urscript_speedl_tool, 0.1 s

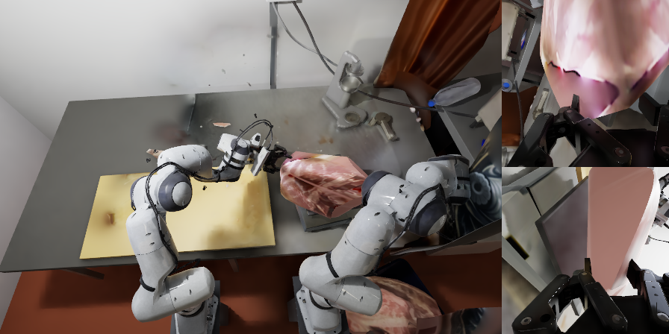R 505 1047 502, -91 34 22, -33 -94 9, 46. L 147 1073 652, 89 44 -10, -43 78 -44, 74. Camera 1253, -2 86 51, 100 3 0

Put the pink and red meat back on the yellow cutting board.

speedl(in_tool([0.033, 0.070, 0.121, 0.00, 0.00, 0.00]), a=5) # right
rq_move(235) # right
speedl(in_tool([0.012, 0.054, -0.138, 0.04, -0.05, -0.02]), a=5) # left
rq_move(153) # left
